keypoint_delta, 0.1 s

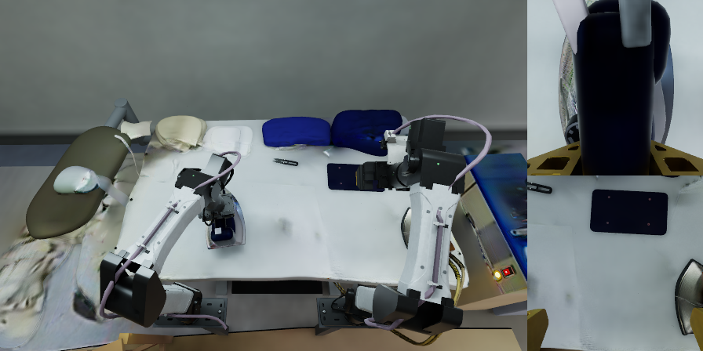R 292 620 384, 0 88 47, 100 0 0, 94. L -148 778 365, 2 98 18, 99 -4 14, 33. Camera 926, -2 84 54, 100 2 0

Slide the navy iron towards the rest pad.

R500500500 L535513507454503489518498497
